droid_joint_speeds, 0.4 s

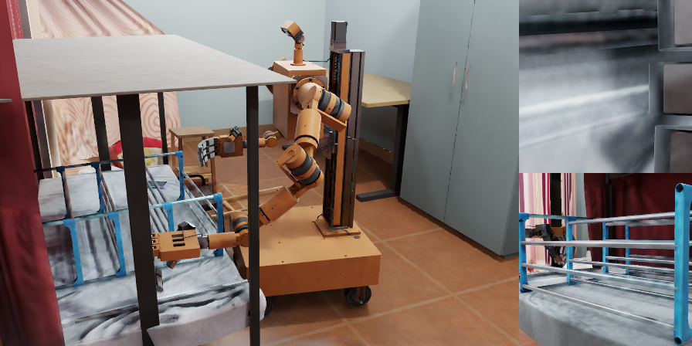R joints 54 -69 -85 -94 19 -27 90, 321 -323 216, -5 99 12, -59 -12 80, 114, tips -130 -31 146, -226 -161 109, -204 -194 105, -175 -219 94. L joints -120 -37 -25 59 96 -41 5, 636 628 81, -7 -22 -97, 64 74 -21, 35, tips -135 61 127, -130 103 125, -106 129 125, -82 154 114. Torso joints 358. Base. Camera 590 2127 964, -17 -92 -34, -98 18 0

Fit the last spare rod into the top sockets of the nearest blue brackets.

[0.00, 0.00, 0.00, 0.00, 0.00, 0.00, 0.00, 0.00, 0.000, 0.000, 0.000, 0.000, 0.000, 0.000, 0.000, 0.000, 0.000, 0.000, 0.000, 0.000, -0.01, -0.03, 0.01, -0.07, -0.04, 0.05, -0.03, 0.72, 0.000, 0.000, 0.000, 0.000, 0.000, 0.000, 0.000, 0.000, 0.000, 0.000, 0.000, 0.000, 0.000, 0.000, 0.000, 0.000]
